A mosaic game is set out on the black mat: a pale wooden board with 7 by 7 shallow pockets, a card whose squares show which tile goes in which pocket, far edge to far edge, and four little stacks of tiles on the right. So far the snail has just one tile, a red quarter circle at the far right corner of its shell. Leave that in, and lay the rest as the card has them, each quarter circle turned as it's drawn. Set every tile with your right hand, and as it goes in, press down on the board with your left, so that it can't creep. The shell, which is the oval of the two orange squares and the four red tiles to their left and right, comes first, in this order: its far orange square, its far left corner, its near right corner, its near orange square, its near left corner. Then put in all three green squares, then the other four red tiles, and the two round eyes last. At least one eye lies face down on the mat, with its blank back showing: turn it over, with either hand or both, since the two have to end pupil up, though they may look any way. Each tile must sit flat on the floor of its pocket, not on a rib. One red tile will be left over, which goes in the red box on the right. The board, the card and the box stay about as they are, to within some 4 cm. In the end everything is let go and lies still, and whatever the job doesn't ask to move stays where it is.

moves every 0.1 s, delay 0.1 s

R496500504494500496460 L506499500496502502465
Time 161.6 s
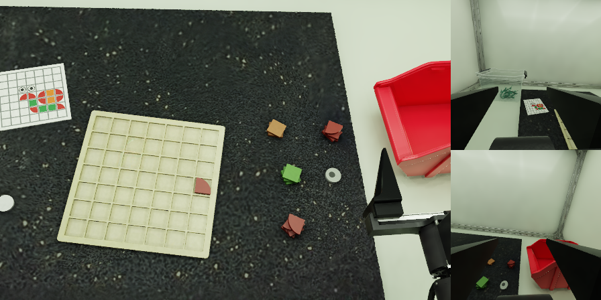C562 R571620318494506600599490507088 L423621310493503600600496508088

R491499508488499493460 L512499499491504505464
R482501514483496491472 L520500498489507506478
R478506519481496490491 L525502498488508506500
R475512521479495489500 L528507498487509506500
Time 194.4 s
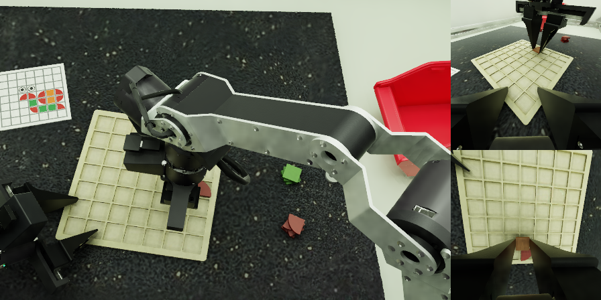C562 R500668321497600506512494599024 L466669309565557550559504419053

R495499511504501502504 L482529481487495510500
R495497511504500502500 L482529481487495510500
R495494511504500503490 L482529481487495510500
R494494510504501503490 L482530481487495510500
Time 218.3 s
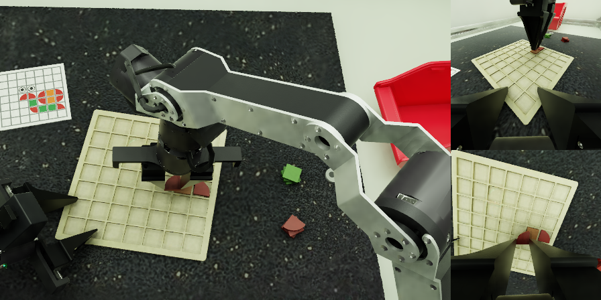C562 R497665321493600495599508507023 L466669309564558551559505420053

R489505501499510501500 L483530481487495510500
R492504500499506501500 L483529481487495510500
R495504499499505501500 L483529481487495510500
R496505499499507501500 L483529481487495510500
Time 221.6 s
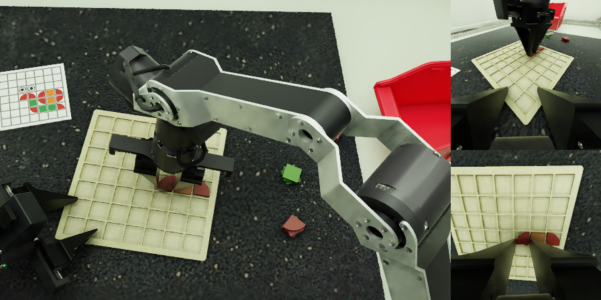C562 R494669322490599494599509487026 L466669309564558551559505420053

L483529481487495510500
R501500499 L483530480487495510500
R501500499 L483530480487495510500
L482529481487495510500
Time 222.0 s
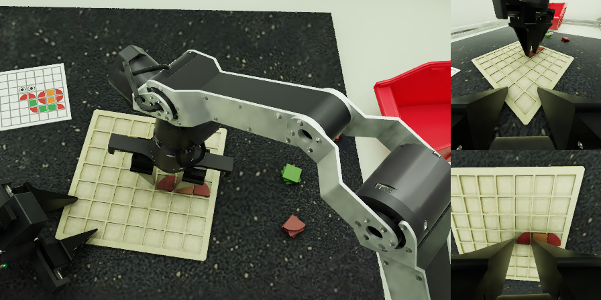C562 R494669322489599494599510487031 L466669309564558551559505420053

L483529481487495509500
R501494499 L483529481487495509500
R501488499 L483529480487495510500
R508485497501494499500 L483529481487495510500
R515485495502487500500 L482529481487495510500
R522484494504484502500 L483529481487495510500
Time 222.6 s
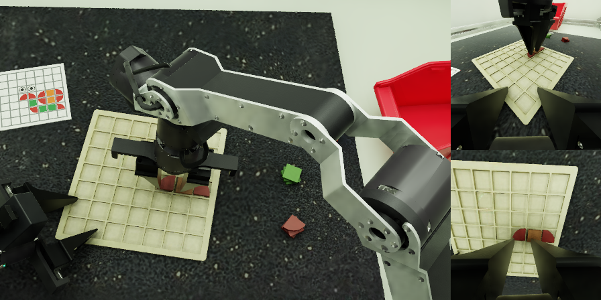C562 R497667321493599492600507494030 L466669309564558551560505420053

R530483493504484501500 L483529481487495510500
R521485496504490502500 L483529481487495510500
R521486496504490502505 L483529481487495510500
R526488493504485502505 L483529481487495510500
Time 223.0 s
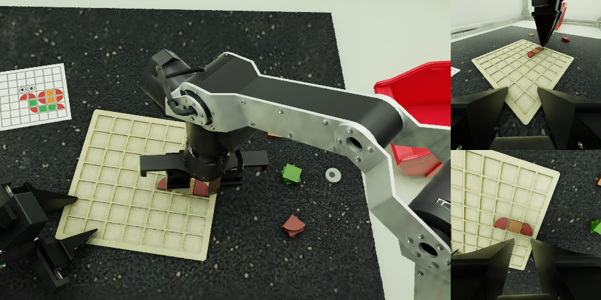C562 R507664318495600493599506514031 L466669309564558551560505420053

R522490495503490502500 L483529481487495510500
R523490495504491502500 L482529480487495510500
R527490494504486502500 L483530480487495510500
R522491495503490501500 L483529481487495510500
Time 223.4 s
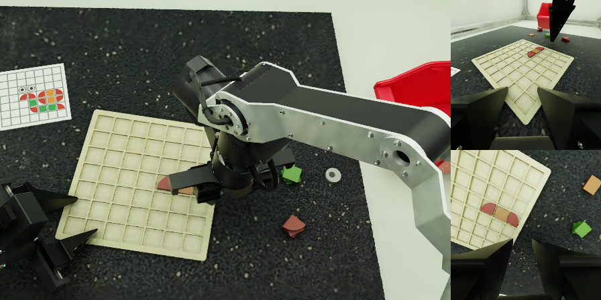C562 R517663315497600494594505533034 L466669309564558551560505420053

R523492495504490501500 L482529481487495510500
R527493493504485501500 L483529480487495510500
R523494495503490501500 L483529480487495510500
R519494497503492502500 L483529481487495509500
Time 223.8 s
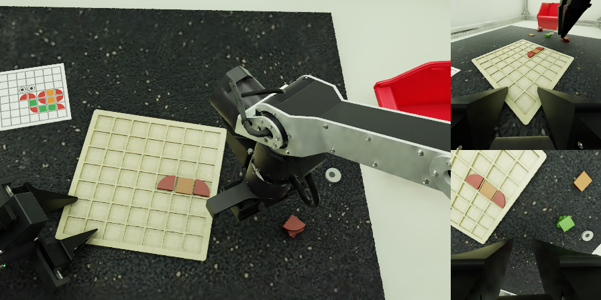C562 R528662311499600495587503550034 L466669309564558551560505420053

R518495497504490502500 L483529481487496509500
R519496496503491501500 L483529480487496510500
R513496498503494502500 L483529480487495510500
R510497500503493502500 L483529481488495510500
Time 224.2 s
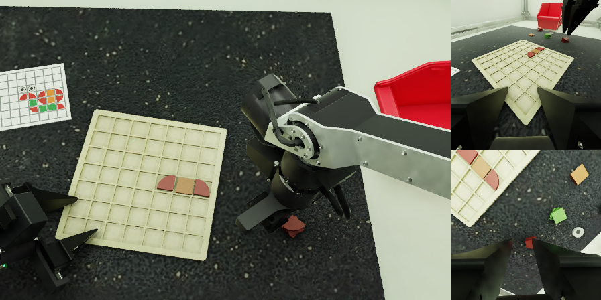C562 R536662309500600496579503561034 L466669309564558551560504420053

R508498501503491501500 L483529480488495510500
R507498501503492501500 L483529480487495510500
R505498502503493501500 L483530481487495510500
R504498502503495501500 L483530480487496509500
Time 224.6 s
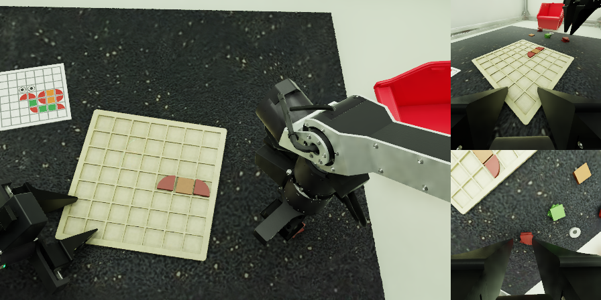C562 R540662308501600497571502570034 L466668309564557551560505420053

R501500503503494501500 L483529481487496509500
R499503504503493501500 L483529480487495510500
R498504504503493501500 L483529480487495510500
R498502503502496501500 L483530481487495510500
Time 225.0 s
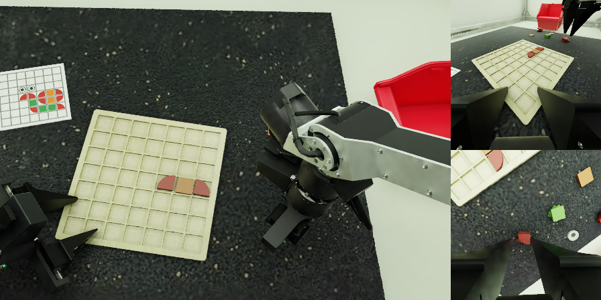C562 R541663308501600499565500576034 L466668309564557551560505420053

R498499502 L483530481487495510500
R497498503 L483529480487495510500
R497498503 L483529480487495510500
R497498503 L483530480487495510500
R497498504 L482530481487495510500
R498498503 L483529481487495510500
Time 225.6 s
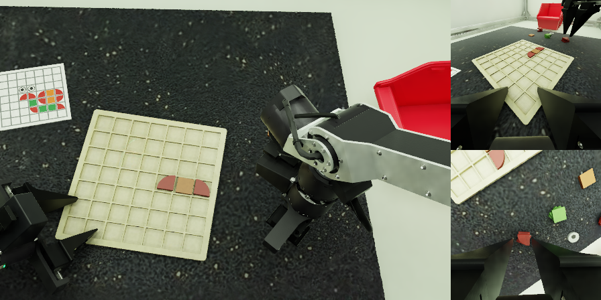C562 R541664308501600499564500577034 L466668309564557551560505420053

R498498502 L483529480487495510500
R499499501 L483530480487495510500
L483530481487495510500
R500503501 L482529481487495510500
R501505501500498500500 L483529480487495510500
R502507501 L483530480487496510500
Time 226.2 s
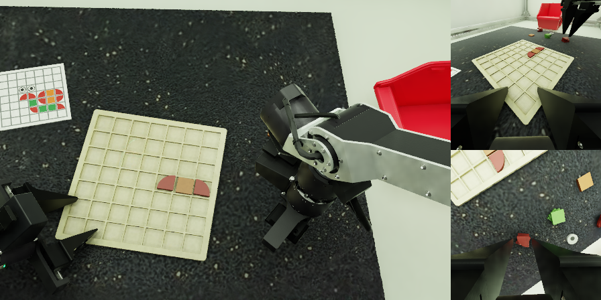C562 R540664309500600501563500578034 L466668309564557551560505420053

R503507499 L483530481487495510500
R502508499 L483530480487495509500
R502508498 L483530480487496509500
R502506498 L483529480486496510500
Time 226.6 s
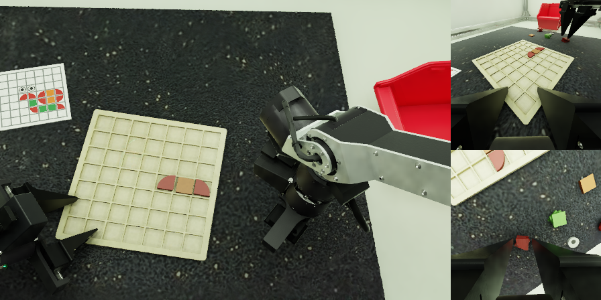C562 R540666309500600501561499579034 L466668309564557551560505420053

R502504498 L483530480486495510500
R501502499 L483529480487495510500
R501502499 L483529480487496510500
R501501499 L483529480487496510500
